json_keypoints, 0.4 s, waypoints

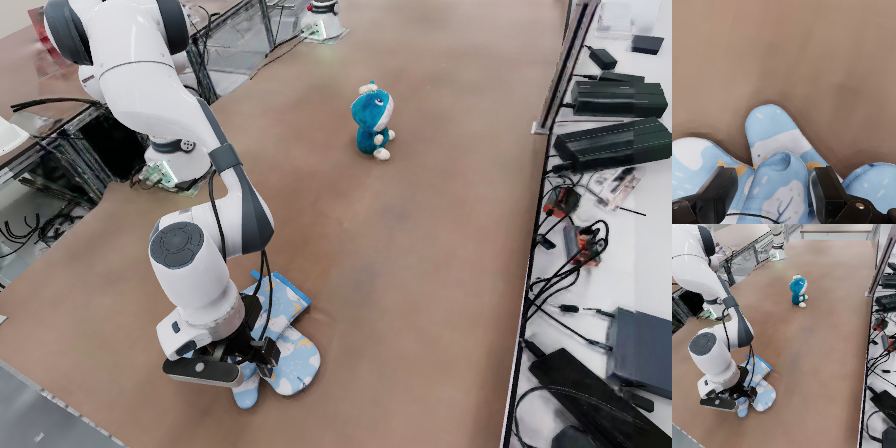R 545 -470 27, 3 -10 -99, -96 -28 0, 58. Camera 878 -598 740, -34 56 -75, 90 41 -11
{"arm": {"points": [541.4, -457.3, 146.1, 582.7, -458.6, 26.9, 507.8, -480.6, 26.7]}}

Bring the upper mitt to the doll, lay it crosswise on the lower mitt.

{"arm": {"points": [542.5, -458.8, 144.1, 583.5, -460.1, 24.7, 508.6, -482.3, 24.8]}}
